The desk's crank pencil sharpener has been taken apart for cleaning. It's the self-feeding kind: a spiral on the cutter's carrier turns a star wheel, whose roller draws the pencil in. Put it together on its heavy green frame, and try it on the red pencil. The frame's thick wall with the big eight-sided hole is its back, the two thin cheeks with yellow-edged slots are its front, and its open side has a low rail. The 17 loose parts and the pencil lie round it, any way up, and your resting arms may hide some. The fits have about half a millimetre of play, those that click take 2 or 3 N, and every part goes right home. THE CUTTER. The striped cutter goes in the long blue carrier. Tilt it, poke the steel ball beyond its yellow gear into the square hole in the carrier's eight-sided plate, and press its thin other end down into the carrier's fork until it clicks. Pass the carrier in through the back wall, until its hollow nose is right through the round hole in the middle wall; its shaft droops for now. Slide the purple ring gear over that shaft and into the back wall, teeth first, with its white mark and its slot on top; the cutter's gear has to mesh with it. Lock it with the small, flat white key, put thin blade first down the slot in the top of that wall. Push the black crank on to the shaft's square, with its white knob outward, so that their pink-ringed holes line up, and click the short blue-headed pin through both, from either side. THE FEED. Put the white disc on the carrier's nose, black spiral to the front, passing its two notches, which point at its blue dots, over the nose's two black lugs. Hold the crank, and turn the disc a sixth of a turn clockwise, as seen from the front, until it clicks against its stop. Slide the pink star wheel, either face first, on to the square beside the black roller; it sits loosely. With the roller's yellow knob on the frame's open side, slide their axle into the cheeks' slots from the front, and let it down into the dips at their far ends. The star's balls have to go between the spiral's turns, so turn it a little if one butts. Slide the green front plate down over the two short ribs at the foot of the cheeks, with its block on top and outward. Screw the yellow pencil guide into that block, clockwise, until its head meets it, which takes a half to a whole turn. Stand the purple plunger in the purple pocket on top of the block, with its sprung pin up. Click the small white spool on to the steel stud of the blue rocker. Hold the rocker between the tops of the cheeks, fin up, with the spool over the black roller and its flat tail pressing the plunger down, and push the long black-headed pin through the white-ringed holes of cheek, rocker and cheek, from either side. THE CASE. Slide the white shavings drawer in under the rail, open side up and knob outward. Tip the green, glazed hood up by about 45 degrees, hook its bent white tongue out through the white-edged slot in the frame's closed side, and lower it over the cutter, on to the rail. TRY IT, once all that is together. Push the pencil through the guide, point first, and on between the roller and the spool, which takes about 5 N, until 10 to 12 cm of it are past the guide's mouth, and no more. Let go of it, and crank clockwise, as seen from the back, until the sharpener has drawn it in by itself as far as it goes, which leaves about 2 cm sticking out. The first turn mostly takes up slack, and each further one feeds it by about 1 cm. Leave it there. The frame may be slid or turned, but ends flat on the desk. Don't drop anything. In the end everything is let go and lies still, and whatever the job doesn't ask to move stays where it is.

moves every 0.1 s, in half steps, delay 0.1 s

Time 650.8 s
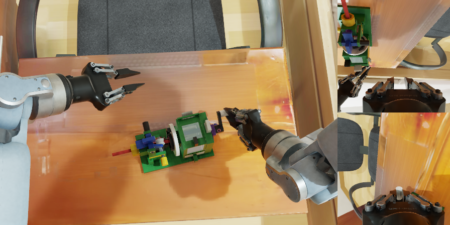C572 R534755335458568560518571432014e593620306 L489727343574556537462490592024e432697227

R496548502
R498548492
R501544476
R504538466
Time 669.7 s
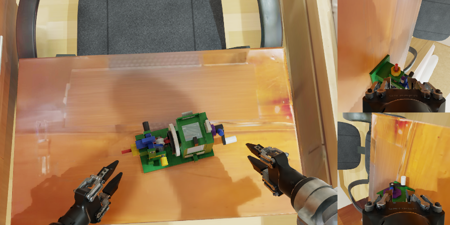C572 R544746310458568560517571432030e602617302 L476751302551537577485415551037e428676167

hold
hold
hold
hold
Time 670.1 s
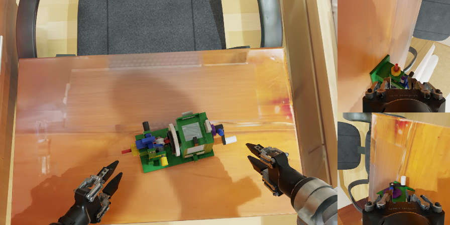C572 R544746310458568560517571432030e602617302 L476751302551537577485415551037e428676167

done
